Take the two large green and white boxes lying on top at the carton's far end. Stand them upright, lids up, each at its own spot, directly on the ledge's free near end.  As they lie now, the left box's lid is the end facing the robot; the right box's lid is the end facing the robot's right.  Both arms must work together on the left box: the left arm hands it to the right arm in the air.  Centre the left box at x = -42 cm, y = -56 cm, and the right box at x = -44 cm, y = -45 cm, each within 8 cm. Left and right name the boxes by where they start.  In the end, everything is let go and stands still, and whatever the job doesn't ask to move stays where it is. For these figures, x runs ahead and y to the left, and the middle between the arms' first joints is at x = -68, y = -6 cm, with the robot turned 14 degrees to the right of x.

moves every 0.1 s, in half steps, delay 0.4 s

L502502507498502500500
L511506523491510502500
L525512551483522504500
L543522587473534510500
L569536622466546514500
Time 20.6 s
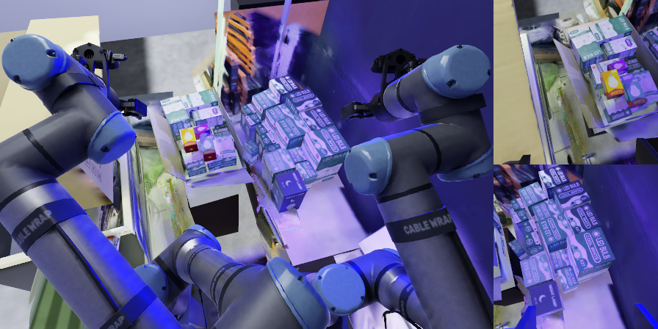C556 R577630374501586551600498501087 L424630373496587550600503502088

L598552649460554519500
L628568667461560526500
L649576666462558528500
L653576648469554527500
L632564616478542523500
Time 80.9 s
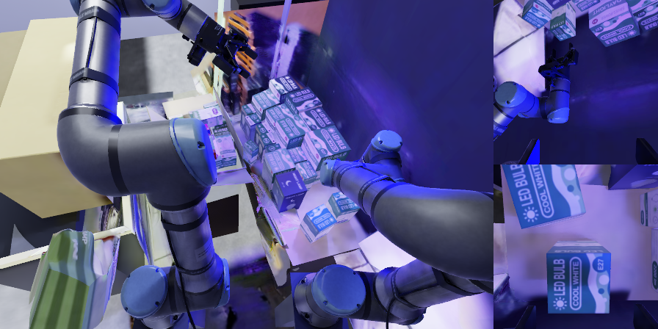C556 R604730371502600501475500597087 L509625416583550477527500596088

hold
hold
hold
hold
hold
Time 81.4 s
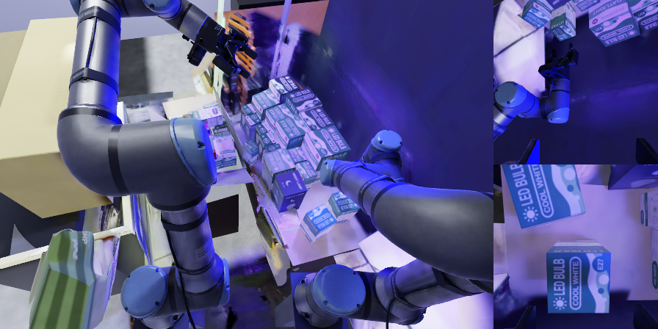C556 R604730371502600501475500597087 L509625416583550477527500596088

done
